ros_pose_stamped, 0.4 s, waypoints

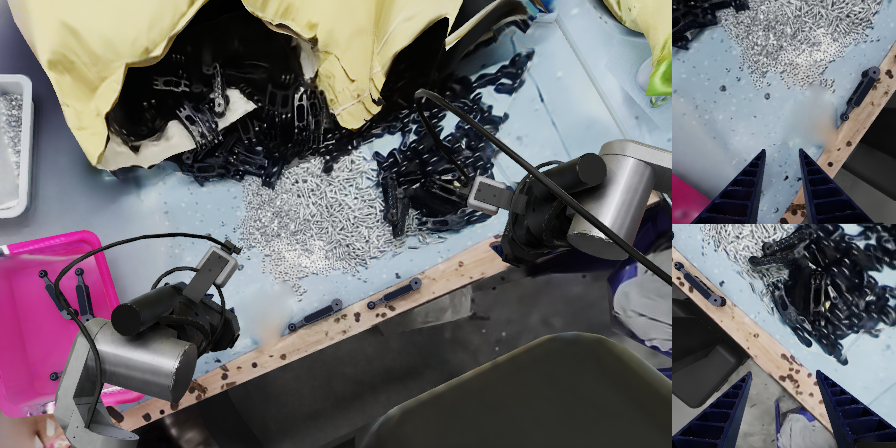R 250 -281 132, 18 19 -96, 71 -71 -1, 66. L 325 156 116, 21 -31 -93, -83 -55 0, 35. Camera 185 28 1095, 18 -8 -98, -42 -91 0
right_pose: {position: {x: 0.2505, y: -0.2809, z: 0.1315}, orientation: {x: -0.916, y: -0.378, z: -0.122, w: 0.055}}
right_gripper: {position: 0.0660}
left_pose: {position: {x: 0.3252, y: 0.1555, z: 0.1161}, orientation: {x: 0.864, y: -0.466, z: 0.168, w: 0.089}}
left_gripper: {position: 0.0354}

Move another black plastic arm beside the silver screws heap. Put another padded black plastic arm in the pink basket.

right_pose: {position: {x: 0.2488, y: -0.3892, z: 0.1319}, orientation: {x: -0.958, y: -0.253, z: -0.128, w: 0.036}}
right_gripper: {position: 0.0801}
left_pose: {position: {x: 0.2703, y: 0.0557, z: 0.0757}, orientation: {x: 0.735, y: -0.651, z: 0.143, w: 0.126}}
left_gripper: {position: 0.0424}
